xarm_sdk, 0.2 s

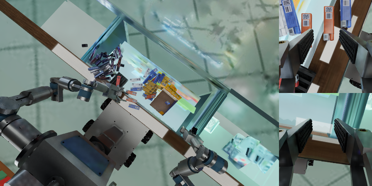R 463 -370 146, 20 -1 -98, 20 -98 5, 38. L 388 76 61, 18 -41 -89, -92 -38 -1, 45. Camera 364 -69 1125, 10 8 -99, 62 -79 0
right.set_servo_cartesian([462.7, -370.0, 146.1, 176.9, -11.2, 12.3])
right.set_gripper_position(345)
left.set_servo_cartesian([388.4, 75.7, 61.4, -179.6, -26.7, -67.6])
left.set_gripper_position(406)

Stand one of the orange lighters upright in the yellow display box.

right.set_servo_cartesian([462.5, -370.0, 146.1, 176.9, -11.2, 12.3])
right.set_gripper_position(355)
left.set_servo_cartesian([389.7, 69.5, 50.0, -179.6, -26.7, -68.1])
left.set_gripper_position(362)
